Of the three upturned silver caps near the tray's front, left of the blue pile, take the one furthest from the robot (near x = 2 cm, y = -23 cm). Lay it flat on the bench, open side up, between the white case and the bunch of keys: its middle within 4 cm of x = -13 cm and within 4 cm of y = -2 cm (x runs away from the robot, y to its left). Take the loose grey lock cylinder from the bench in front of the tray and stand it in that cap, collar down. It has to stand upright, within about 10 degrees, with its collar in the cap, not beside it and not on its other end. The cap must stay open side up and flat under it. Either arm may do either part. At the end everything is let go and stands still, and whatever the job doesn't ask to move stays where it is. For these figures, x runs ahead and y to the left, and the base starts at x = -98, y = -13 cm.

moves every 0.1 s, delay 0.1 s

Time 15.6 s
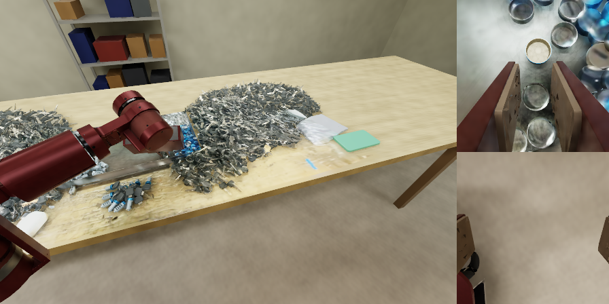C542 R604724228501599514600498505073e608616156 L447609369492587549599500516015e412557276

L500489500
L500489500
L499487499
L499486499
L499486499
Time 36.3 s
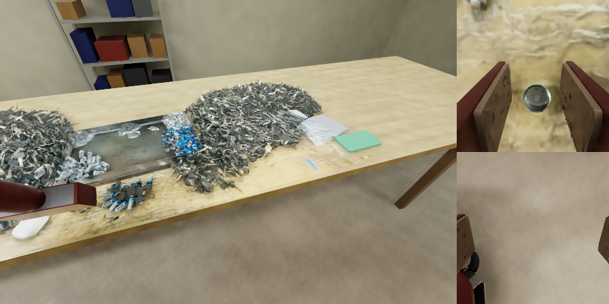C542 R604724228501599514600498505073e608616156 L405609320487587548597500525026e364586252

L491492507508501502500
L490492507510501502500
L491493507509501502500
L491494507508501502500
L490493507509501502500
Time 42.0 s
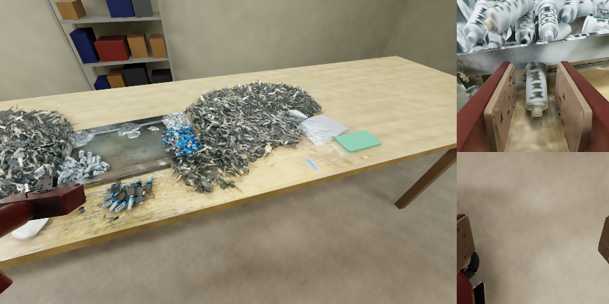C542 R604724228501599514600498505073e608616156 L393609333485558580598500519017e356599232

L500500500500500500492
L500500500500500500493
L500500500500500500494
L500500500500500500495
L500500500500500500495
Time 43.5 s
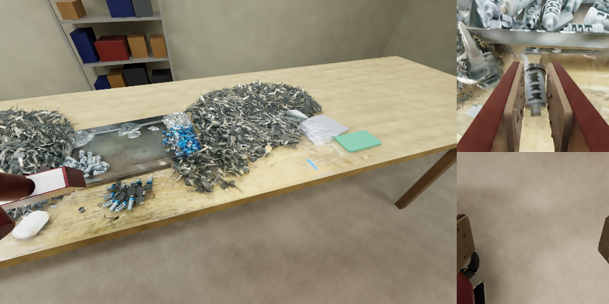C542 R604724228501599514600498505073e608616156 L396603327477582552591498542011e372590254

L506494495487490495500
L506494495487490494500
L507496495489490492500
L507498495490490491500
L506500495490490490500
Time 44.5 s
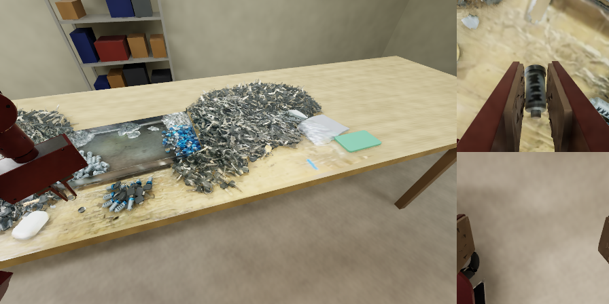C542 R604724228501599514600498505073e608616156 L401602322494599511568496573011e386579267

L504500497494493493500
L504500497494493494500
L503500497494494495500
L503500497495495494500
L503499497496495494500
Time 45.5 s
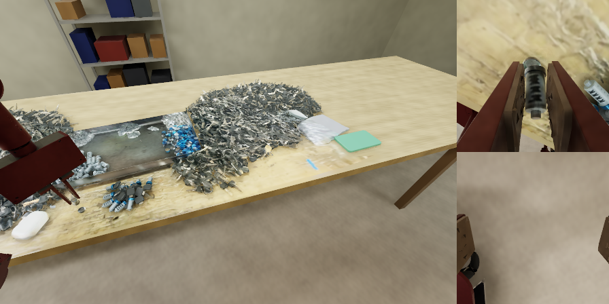C542 R604724228501599514600498505073e608616156 L405602319513599494552498586011e386575269

L501500498497496496500
L501500498497496496500
L501500499498497498500
L501500499498498497500
L501501499497498495500e491496499
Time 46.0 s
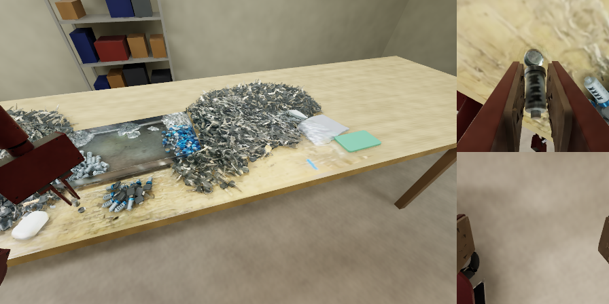C542 R604724228501599514600498505073e608616156 L406602318520598490546500589011e385574269

L501502500497498494500e491496499
L500502500497498494500
L500501499497498495500
L500501500498499497500
hold
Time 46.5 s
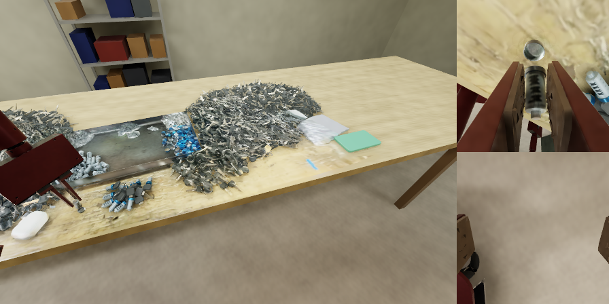C542 R604724228501599514600498505073e608616156 L406603317529595486543500590011e383574269

hold
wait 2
L498501500499500499500
L497503501
L497503501500499499500
L497503501500500498500
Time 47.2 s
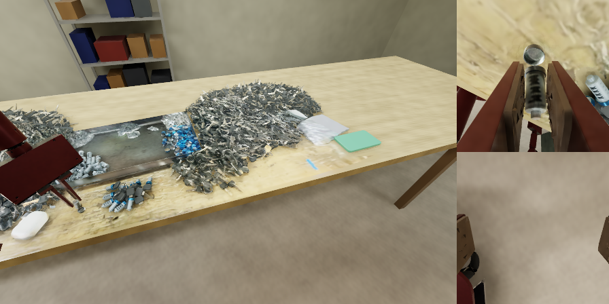C542 R604724228501599514600498505073e608616156 L405604318531594485543500590011e383573269

L497503501
L497503501499500499500
L498502501
L499502501499499499500
L499503500499500498500
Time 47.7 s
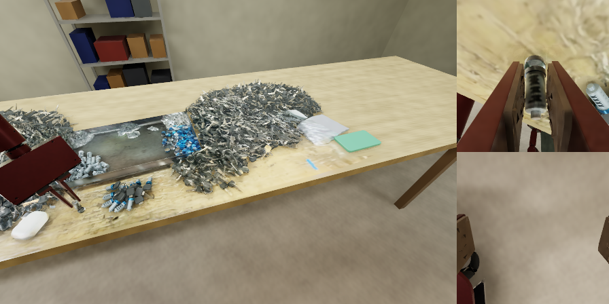C542 R604724228501599514600498505073e608616156 L404605318533593484543500590011e382573269

L500503500
L500502500499500498500
hold
L501502500499499498500
L501502500498500497500
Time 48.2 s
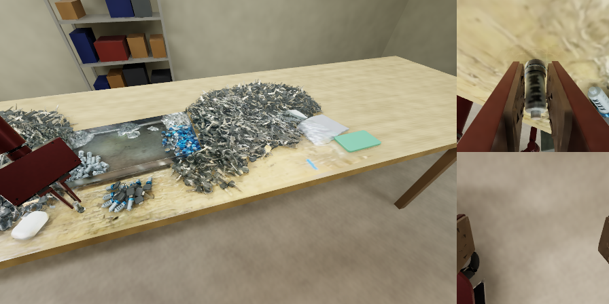C542 R604724228501599514600498505073e608616156 L404607318536591482543500590011e381573269

hold
L501501500498500496500
L501502499497500493500
L500501499497499493500
L500501500497499493500
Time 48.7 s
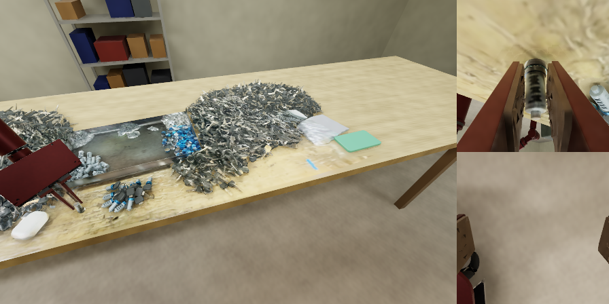C542 R604724228501599514600498505073e608616156 L405608318545587478543501590011e380571269

L500502501497500493500
L500501501497500494500
L500500500498500497500
hold
hold
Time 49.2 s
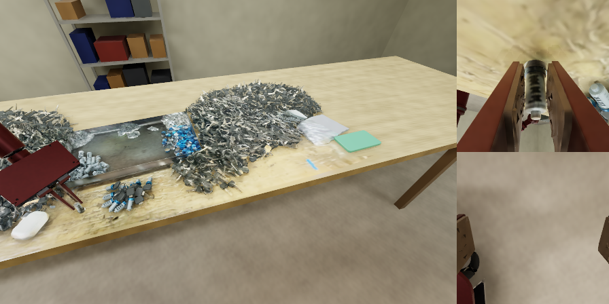C542 R604724228501599514600498505073e608616156 L405608318552582475543501590011e379569270

hold
L500501500
L500502500
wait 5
L500501500
hold
hold
hold
hold
L499501500500500500523
L500501500500500500523
L500500500500500500505
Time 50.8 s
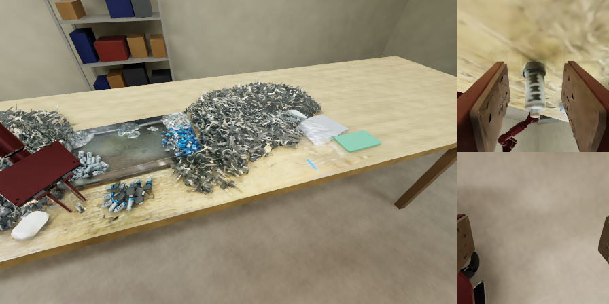C542 R604724228501599514600498505073e608616156 L405608318552582475543500590031e379569270

hold
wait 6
L497495502
L494490503
L495491503
L496490502501500502500
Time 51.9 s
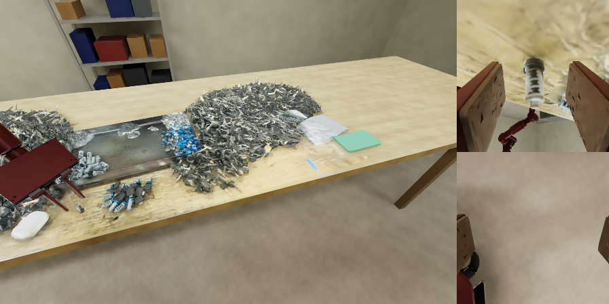C542 R604724228501599514600498505073e608616156 L403606319553581475543500590033e379567271

L495488502502500504500
L494487503503500505500
L494488502503500505500
L495488502502500505500
L495487503502500505500
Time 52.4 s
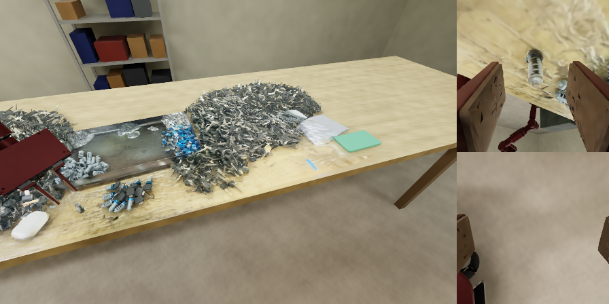C542 R604724228501599514600498505073e608616156 L400600320545586478543500590033e379564271

L495487503502500504500
L497494501
hold
hold
hold
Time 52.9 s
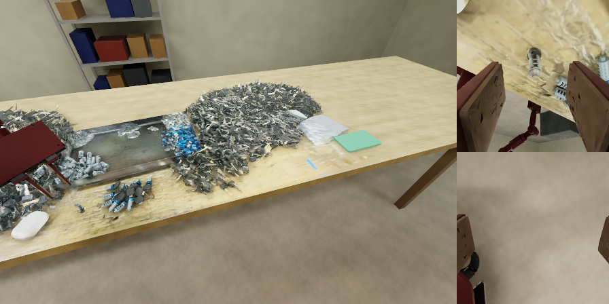C542 R604724228501599514600498505073e608616156 L399597321542588480543500590033e379561272

hold
hold
hold
hold
hold
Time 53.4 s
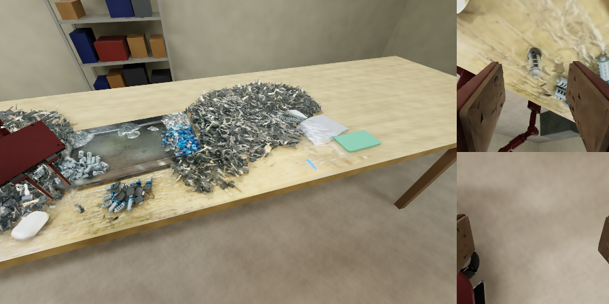C542 R604724228501599514600498505073e608616156 L399597321542588480543500590033e379561272

hold
hold
hold
hold
hold
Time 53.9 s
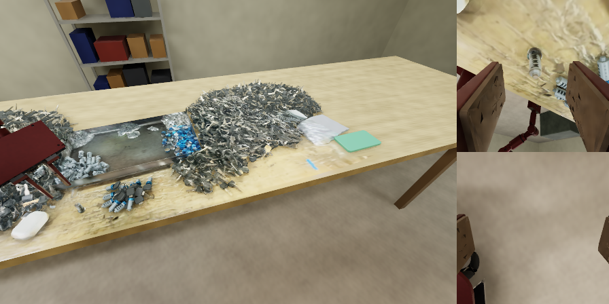C542 R604724228501599514600498505073e608616156 L399597321542588480543500590033e379561272

done
